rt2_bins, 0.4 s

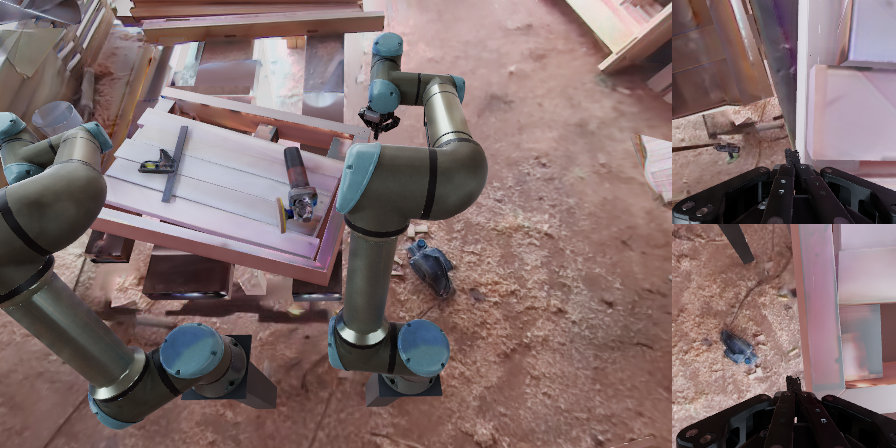R 660 -198 158, 0 -1 -100, 38 92 -1, 1. L 460 702 89, 0 0 -100, -29 -96 0, 0. Camera -174 -48 1048, 50 -2 -87, -1 -100 1

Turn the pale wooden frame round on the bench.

0 89 138 154 128 129 91 255 128 128 128 128 128 128 254
